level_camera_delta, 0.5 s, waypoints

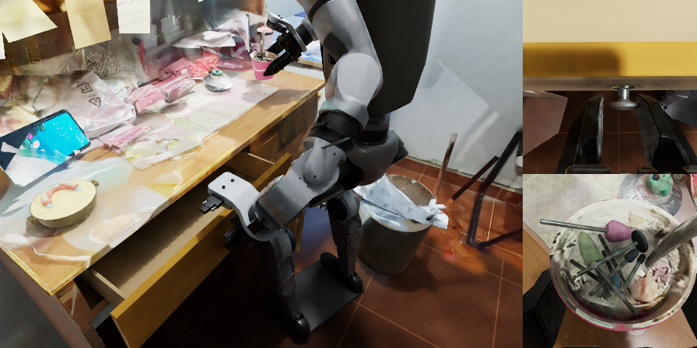R 8 292 804, -79 59 -16, -21 -1 98, 68. L -47 428 369, -45 84 31, 57 1 82, 23. Camera 467, 0 62 79, 100 0 0

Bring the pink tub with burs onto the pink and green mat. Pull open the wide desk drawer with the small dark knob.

R479505474499482500459 L512501494500499498477
